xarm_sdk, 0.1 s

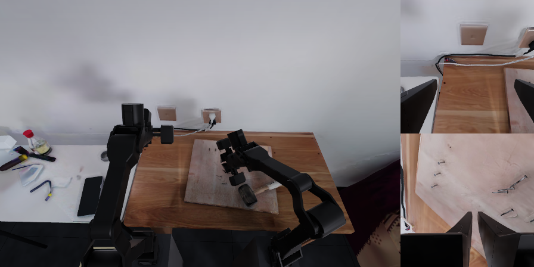R 336 -43 83, 40 35 -85, -79 -34 -51, 7. L 348 235 276, 75 0 -66, 0 -100 0, 86. Camera -118 47 838, 63 1 -77, 2 -100 0
right.set_servo_cartesian([336.2, -43.0, 83.5, -148.9, 7.9, -61.7])
right.set_gripper_position(65)
left.set_servo_cartesian([347.8, 234.7, 276.0, 179.6, -49.0, 0.4])
left.set_gripper_position(850)

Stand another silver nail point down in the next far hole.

right.set_servo_cartesian([321.8, -39.1, 72.4, -162.0, 19.1, -81.8])
right.set_gripper_position(73)
left.set_servo_cartesian([347.8, 234.8, 276.1, 179.5, -49.1, 0.5])
